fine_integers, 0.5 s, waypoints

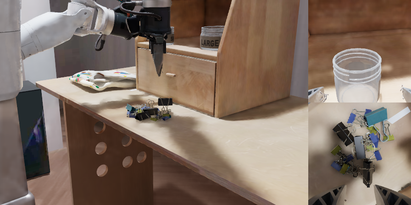R 402 -81 128, 0 0 -100, 57 82 0, 27. L 521 72 205, 93 -25 -26, -26 -97 0, 75. Camera -197 -792 323, 61 74 -29, 77 -64 -1
40188,-8132,12763,9322,29997,72,2700,52134,7224,20484,23559,-3096,18068,7540

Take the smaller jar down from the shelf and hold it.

40161,-7413,11299,-74,31382,46,2687,55263,6598,19536,23591,-3065,18084,7458
